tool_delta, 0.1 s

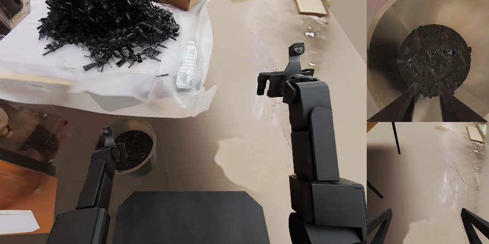R 298 391 383, 8 54 84, 99 -13 -1, 99. L -292 699 244, -12 88 45, 97 0 25, 32. Base. Camera 1017, 0 87 49, 100 0 0

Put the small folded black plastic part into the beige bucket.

done
